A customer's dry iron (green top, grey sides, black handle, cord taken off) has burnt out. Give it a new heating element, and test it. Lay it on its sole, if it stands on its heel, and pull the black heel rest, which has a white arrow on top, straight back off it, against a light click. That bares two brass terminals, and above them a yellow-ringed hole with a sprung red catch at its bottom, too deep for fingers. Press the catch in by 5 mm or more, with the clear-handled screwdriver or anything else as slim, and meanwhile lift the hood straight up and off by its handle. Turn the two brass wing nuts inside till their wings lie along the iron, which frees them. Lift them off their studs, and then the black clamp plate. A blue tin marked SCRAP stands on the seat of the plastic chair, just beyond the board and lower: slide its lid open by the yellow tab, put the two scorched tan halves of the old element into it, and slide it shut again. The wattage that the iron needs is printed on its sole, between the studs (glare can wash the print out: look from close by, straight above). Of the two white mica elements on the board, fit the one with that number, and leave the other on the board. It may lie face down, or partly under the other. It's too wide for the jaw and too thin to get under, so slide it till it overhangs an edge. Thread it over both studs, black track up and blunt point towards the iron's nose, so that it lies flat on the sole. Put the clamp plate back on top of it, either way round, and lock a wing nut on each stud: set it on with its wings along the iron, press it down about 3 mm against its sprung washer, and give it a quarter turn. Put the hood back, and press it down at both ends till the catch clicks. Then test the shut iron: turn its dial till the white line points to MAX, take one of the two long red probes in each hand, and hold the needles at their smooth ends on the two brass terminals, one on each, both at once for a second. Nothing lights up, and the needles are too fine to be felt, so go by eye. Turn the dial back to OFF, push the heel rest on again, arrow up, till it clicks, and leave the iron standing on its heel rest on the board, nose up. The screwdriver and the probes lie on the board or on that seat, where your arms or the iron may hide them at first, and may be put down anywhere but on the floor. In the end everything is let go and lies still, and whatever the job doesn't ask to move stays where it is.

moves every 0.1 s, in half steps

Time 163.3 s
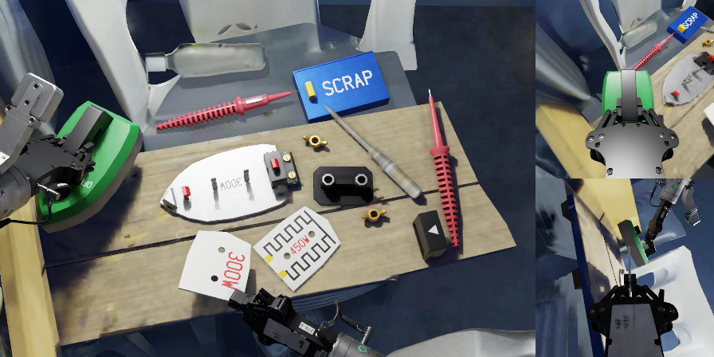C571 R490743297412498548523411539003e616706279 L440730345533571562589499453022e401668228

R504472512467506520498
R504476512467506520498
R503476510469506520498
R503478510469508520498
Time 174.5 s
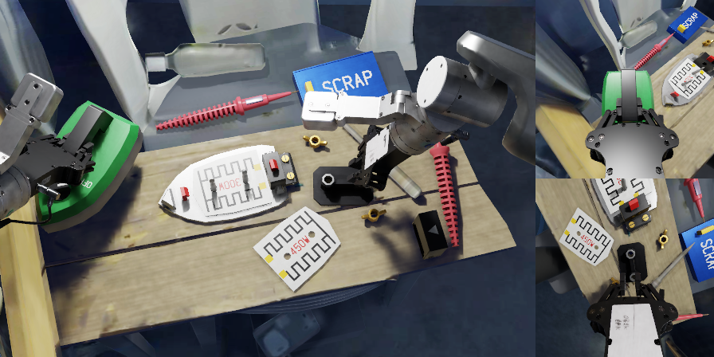C571 R532743341467594499511505599015e619668299 L440730345533571562589499453022e401668228

R510506508512470481500
R502514505507482488500
R495516502504494495500
R497518501
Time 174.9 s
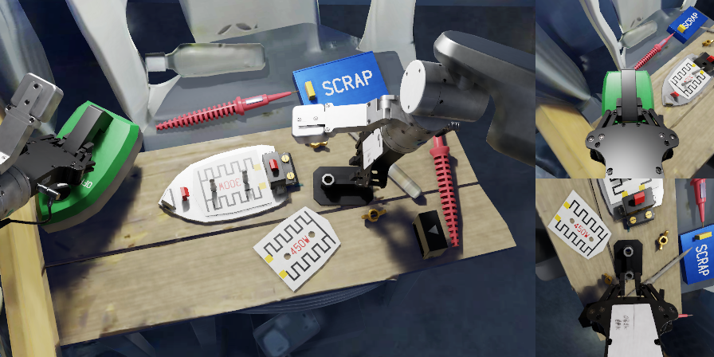C571 R532745342473596500500500600015e616665301 L440730345533571562589499453022e401668228

R497518497e492496505
R496518499499498497500e492494505
R497516501
R497512501
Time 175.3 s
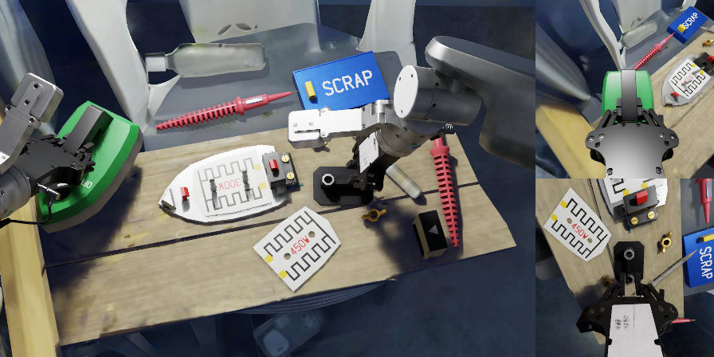C571 R532748342474597500500500600015e614665302 L440730345533571562589499453022e401668228

R498508499
R500504500
hold
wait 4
R494516498500500500513
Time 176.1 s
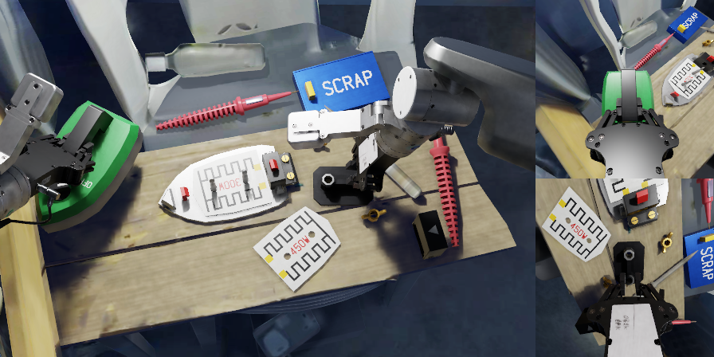C571 R531749342474597500500500600018e614665302 L440730345533571562589499453022e401668228

R490526498500500500513
R491528496500498500508
R492522499
R496514499
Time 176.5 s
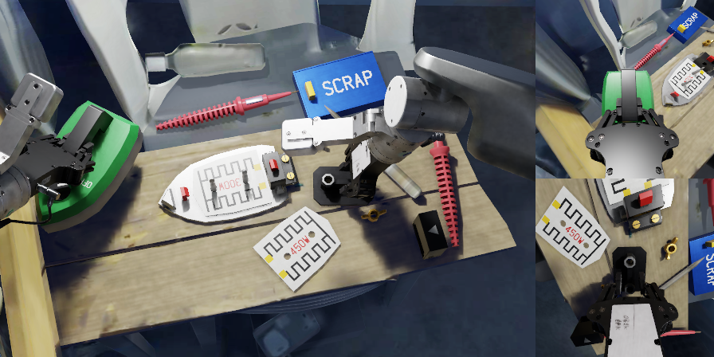C571 R530754341474597500499500600028e612668303 L440730345533571562589499453022e401668228

R496512499
R497514501
R496516500
R496516500
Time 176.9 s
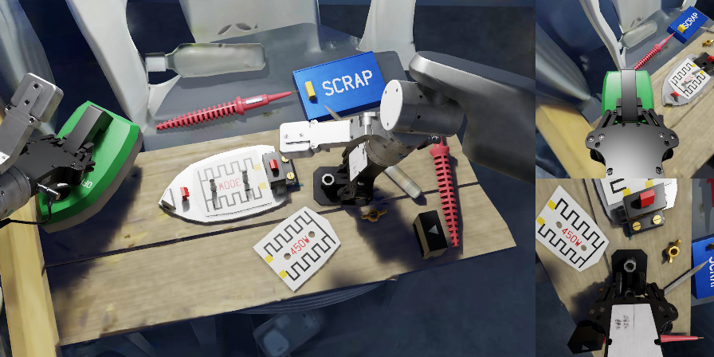C571 R529757342474597500499500600028e611669303 L440730345533571562589499453022e401668228

R496514499
R498510499
hold
hold
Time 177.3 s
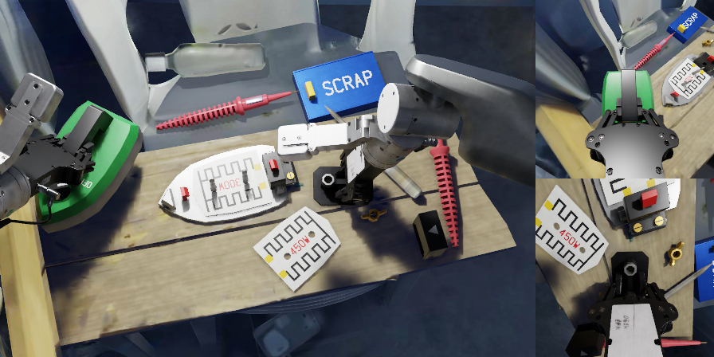C571 R529758341474597500499500600028e610670303 L440730345533571562589499453022e401668228

hold
hold
R500500500500502500472
R500500500500502500472
R501498498500500500484
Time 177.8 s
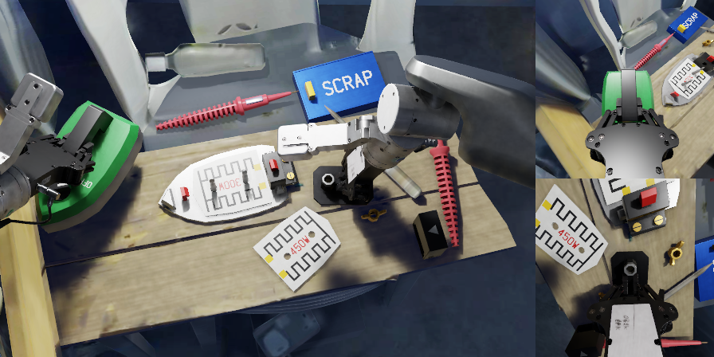C571 R529758341475597500499500600008e610670303 L440730345533571562589499453022e401668228

R500498500499500502494
R500498500499500502493
R502498501500500500493
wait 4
R497478501
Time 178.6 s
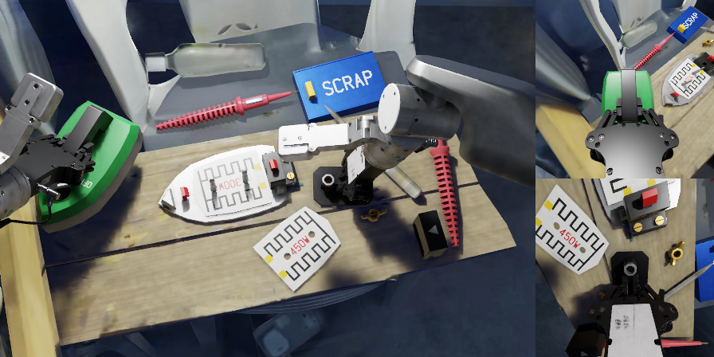C571 R529758341474597499499500600008e610669304 L440730345533571562589499453022e401668228

R496458500
R466438506501494503493
R439426509500490504493
R424440510503486503493
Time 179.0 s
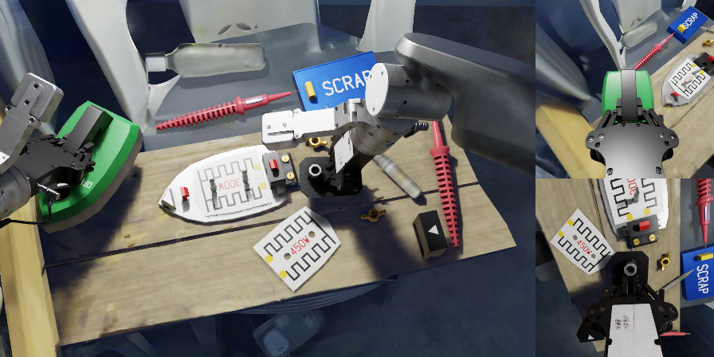C571 R521746342473596498494501600008e606665306 L440730345533571562589499453022e401668228

R428460509506486502493
R432472504504486501493
R429484501502486501493
R425494500501486498493
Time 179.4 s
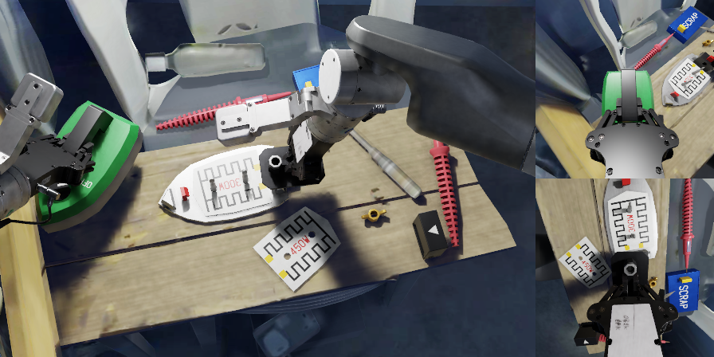C571 R507741342473596497485499599008e595662310 L440730345533571562589499453022e401668228

R425500495501486498493
R453500499501492498493
R462500499501494498493
R460500500501494498493
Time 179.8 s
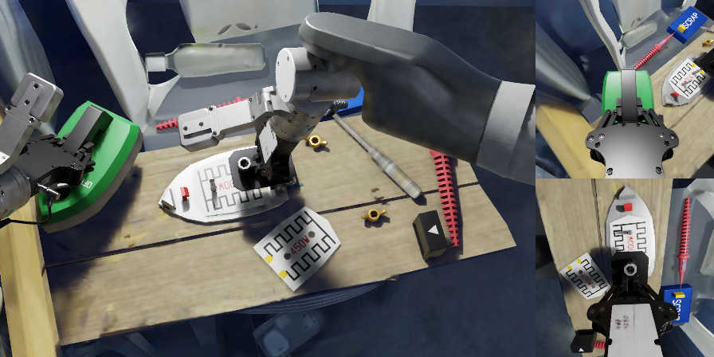C571 R497741342474596495479499598008e585662311 L440730345533571562589499453022e401668228

R453498495498492499493
R462498499498494499493
R471498502500494500493
R477500500
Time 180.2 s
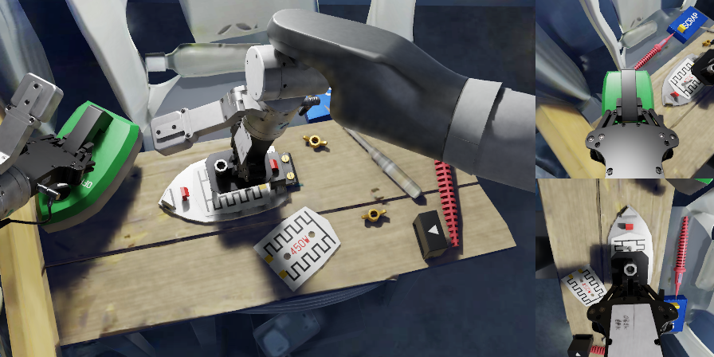C571 R490741341474596493475500597008e577661311 L440730345533571562589499453022e401668228

R483506500
R487510500501498498493
R490514498
R489514496
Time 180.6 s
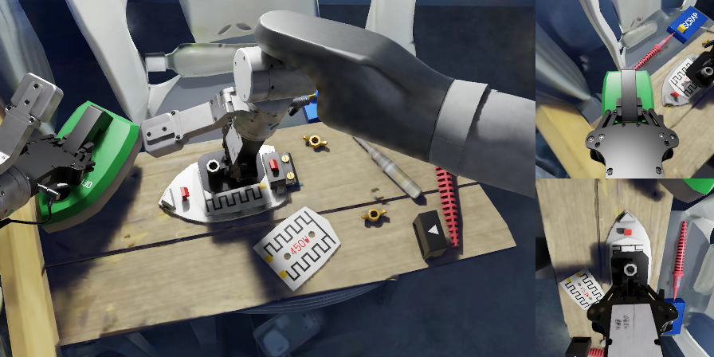C571 R488742342475597494474500597008e574662311 L440730345533571562589499453022e401668228

R488514498500496500493
R492510499
R498506499
hold
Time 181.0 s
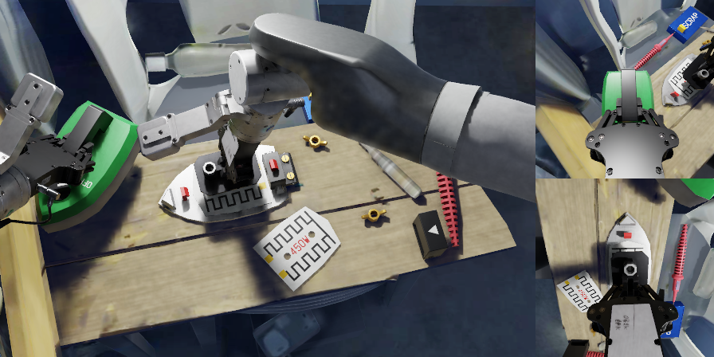C571 R487743342475597493472499596008e572663311 L440730345533571562589499453022e401668228

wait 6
R501506498
R500510496498502499493
R500516496
R500520500
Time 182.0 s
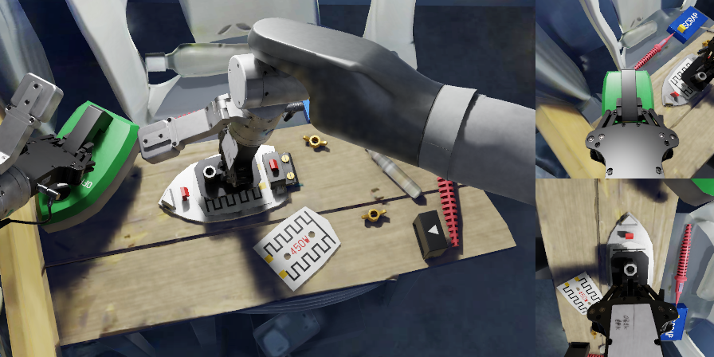C571 R487746341475597493473500596008e572664311 L440730345533571562589499453022e401668228

R502524501
R500526500
R500528500
R500526500
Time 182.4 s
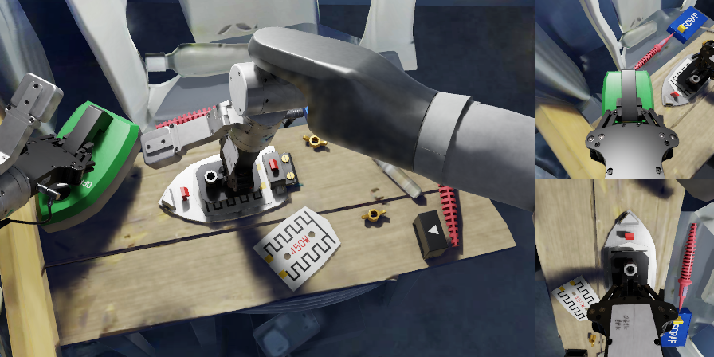C571 R487751341475597493473501596008e571667311 L440730345533571562589499453022e401668228

R500522500
R500516500
R500512500
R500514500
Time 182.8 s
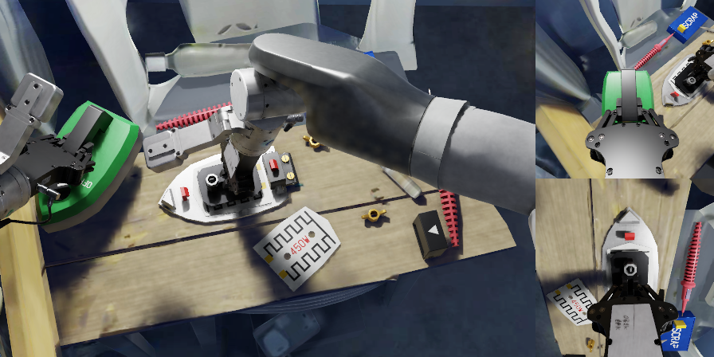C571 R487754341475597492473501596008e571668310 L440730345533571562589499453022e401668228

R500516500
R500514500
R500508500
hold
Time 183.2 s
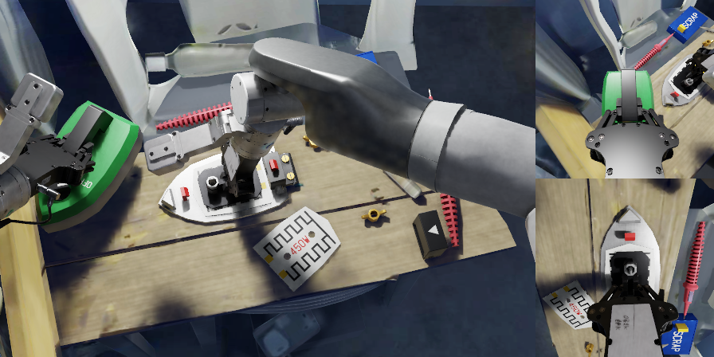C571 R487756341475597492473501596008e570670310 L440730345533571562589499453022e401668228

hold
hold
R500500500500500500523
R500500500500500500523
R500500500500500500519
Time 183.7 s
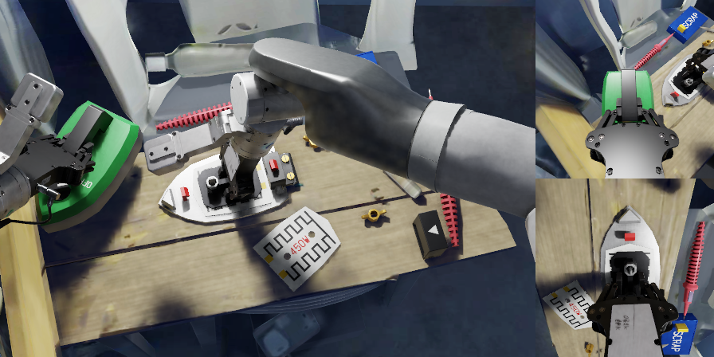C571 R487756341475597493473501596028e570670310 L440730345533571562589499453022e401668228

hold
hold
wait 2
R507474503
R516448504
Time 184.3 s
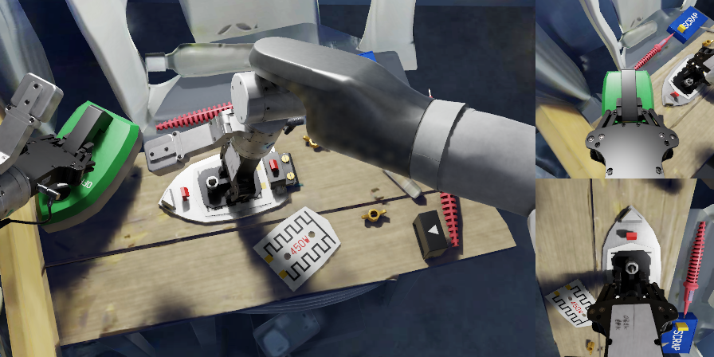C571 R488754340476597492473501596030e573668310 L440730345533571562589499453022e401668228

R551434506501498503500
R581434505
R590458500500500506500
R578476491499500508500
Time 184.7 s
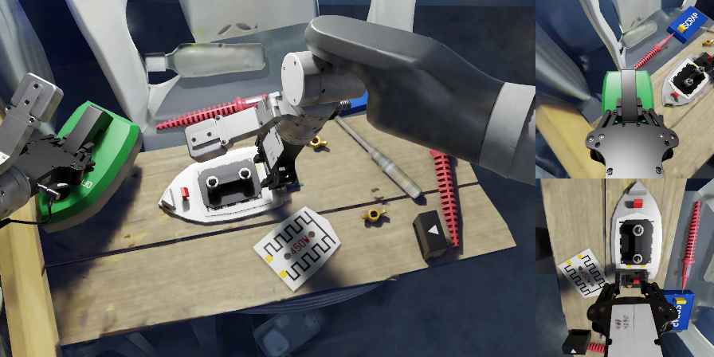C571 R502744340473596492472500596030e588662311 L440730345533571562589499453022e401668228

R574488485497500507500
R546492492
R546500492499502508500
R556506481498500510500
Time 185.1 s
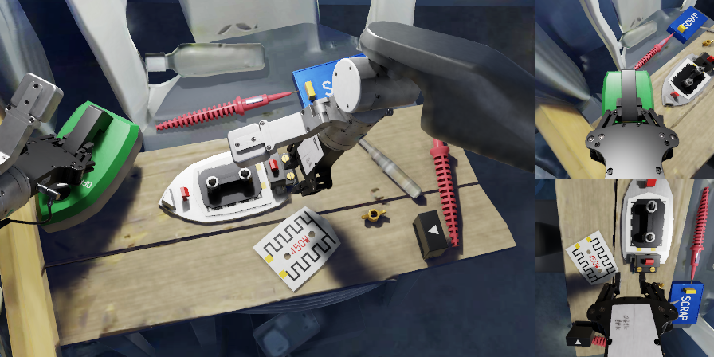C571 R513743338468594491471500596030e601662308 L440730345533571562589499453022e401668228

R574514479496504509500
R547510483498502506500e554518476
R548508486497502503500e550514474
R558506481497502507500
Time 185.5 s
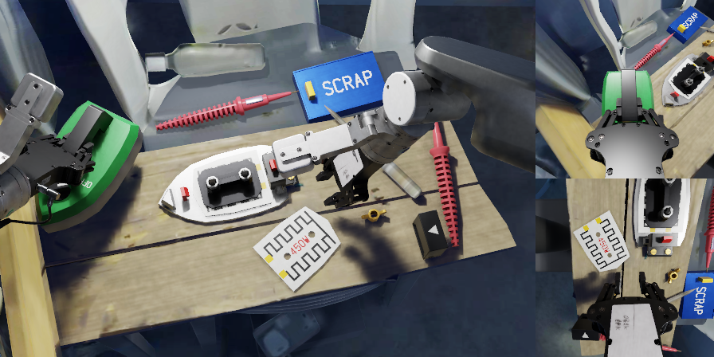C571 R524746335464593490472500596030e614665302 L440730345533571562589499453022e401668228

R576508486498504506500
R551506489
R544504491499500502500
R547504490
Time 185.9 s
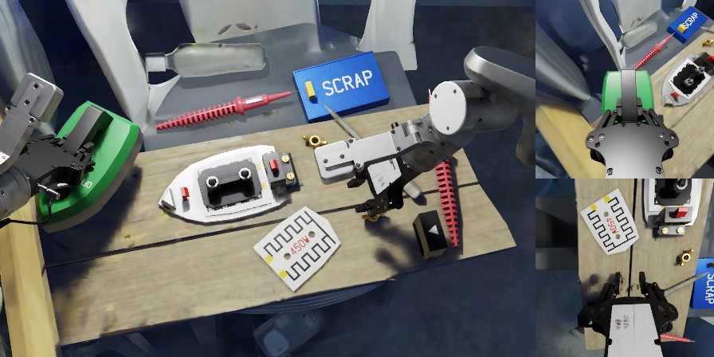C571 R535747333461591489473500596030e623664296 L440730345533571562589499453022e401668228

R552506492499502502500
R540504491
R534502494
R526502495497500501500
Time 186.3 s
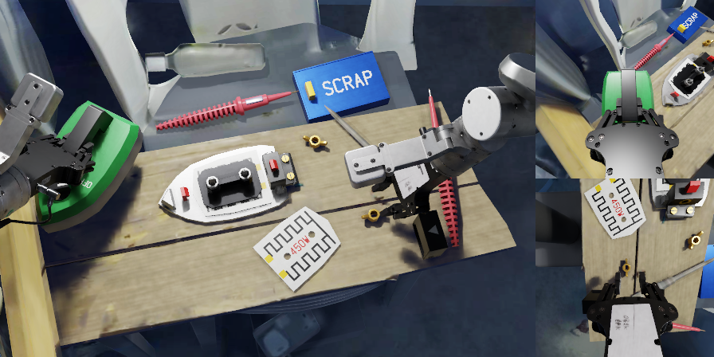C571 R542747331460591489473500596030e628664292 L440730345533571562589499453022e401668228

R512508496
R503514497
R501516498
R499514497
